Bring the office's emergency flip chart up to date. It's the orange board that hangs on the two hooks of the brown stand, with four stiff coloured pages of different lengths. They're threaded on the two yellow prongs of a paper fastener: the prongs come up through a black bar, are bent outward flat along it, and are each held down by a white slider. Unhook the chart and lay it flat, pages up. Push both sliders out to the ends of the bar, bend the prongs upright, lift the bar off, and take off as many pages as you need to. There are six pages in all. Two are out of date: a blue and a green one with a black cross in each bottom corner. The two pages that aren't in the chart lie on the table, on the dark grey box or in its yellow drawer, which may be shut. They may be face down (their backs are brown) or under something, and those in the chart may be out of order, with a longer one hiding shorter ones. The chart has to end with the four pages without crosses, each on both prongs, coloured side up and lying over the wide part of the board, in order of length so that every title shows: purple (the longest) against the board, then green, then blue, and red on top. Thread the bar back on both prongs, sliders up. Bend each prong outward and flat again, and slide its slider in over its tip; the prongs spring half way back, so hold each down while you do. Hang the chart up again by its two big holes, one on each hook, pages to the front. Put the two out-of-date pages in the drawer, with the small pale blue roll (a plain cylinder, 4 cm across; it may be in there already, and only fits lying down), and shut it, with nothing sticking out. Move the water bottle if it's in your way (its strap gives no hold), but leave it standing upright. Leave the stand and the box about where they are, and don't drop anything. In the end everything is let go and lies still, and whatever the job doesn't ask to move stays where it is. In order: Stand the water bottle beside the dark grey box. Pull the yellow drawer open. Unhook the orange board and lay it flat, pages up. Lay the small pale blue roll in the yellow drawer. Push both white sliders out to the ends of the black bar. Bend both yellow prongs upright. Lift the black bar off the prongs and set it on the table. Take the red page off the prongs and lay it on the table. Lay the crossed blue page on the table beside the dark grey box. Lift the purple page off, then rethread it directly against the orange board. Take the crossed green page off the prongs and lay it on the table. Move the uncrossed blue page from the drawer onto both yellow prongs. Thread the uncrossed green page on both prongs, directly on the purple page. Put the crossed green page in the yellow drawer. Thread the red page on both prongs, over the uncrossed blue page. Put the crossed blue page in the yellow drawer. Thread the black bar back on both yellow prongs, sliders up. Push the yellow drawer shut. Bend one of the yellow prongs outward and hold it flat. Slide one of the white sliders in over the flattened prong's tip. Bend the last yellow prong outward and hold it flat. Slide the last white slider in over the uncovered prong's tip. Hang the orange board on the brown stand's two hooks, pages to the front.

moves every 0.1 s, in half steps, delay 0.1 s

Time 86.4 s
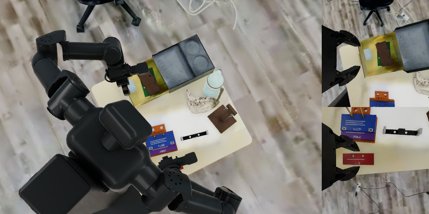C579 R513992275500600500533500406061e563880230 L460972375505600501523500403077e391878380

R485408560
R480428576504504502507e500510527
R480454573504506502506e493520534
R487478545501504501505
R484492550501502501509
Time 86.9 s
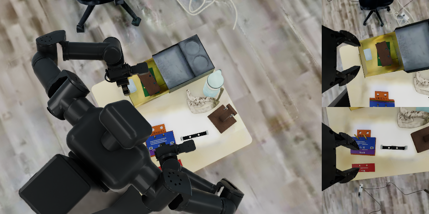C579 R509975288500600499529499404069e563880235 L460972375505600501523500403077e391878380

R483502559500504500508
R483502567503504500506
R488508552501504499500
R493512539
R492512529
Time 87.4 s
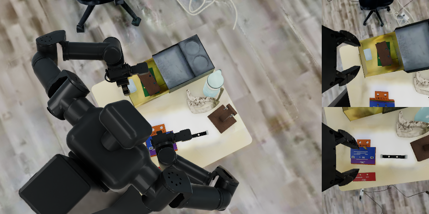C579 R505976301500600500526500403078e560885246 L460972375505600501523500403077e391878380

R493510525500502500500
R492508521
R494506517e500498530
R495506515e501496531
R499504517501502499500
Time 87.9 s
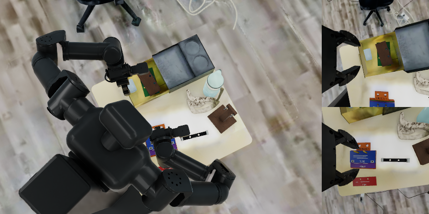C579 R503979305500600500525500403078e558887251 L460972375505600501523500403077e391878380

R499506514
R497504514
R498502510
R498500504
Re504496510
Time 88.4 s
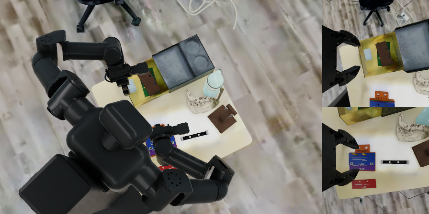C579 R503980308500600500524500403078e558888254 L460972375505600501523500403077e391878380

Re504496510
R498498504
R498498504
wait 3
R499520501
R499536501
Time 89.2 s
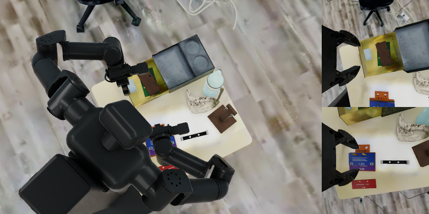C579 R503980308500600500524500403078e558887256 L460972375505600501523500403077e391878380

R502540496
R500530497
R499524499
R497520500
R499518499
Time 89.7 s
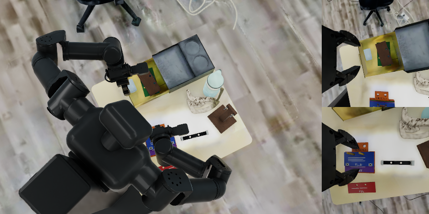C579 R503988308500600500524500403078e556889256 L460972375505600501523500403077e391878380

R500516500
R500516500
R499514501
R497512500
R497508500
